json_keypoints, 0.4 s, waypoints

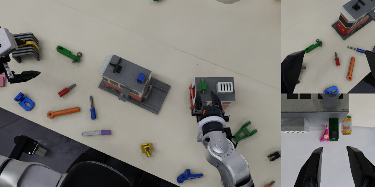R 353 -118 166, 79 35 -50, -41 91 -1, 32. L 241 309 254, 57 -46 -68, -62 -78 1, 83. Camera 105 -42 946, 23 10 -97, 40 -92 0
{"right": {"points": [257.5, -159.4, 226.1, 363.4, -141.3, 166.6, 342.3, -93.8, 166.2]}, "left": {"points": [172.7, 364.6, 335.2, 209.4, 269.1, 254.2, 273.3, 349.4, 253.4]}}

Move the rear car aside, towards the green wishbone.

{"right": {"points": [290.6, -146.5, 205.3, 396.4, -127.9, 145.9, 375.3, -80.7, 145.7]}, "left": {"points": [173.0, 364.5, 335.1, 209.6, 268.9, 254.1, 273.5, 349.2, 253.4]}}
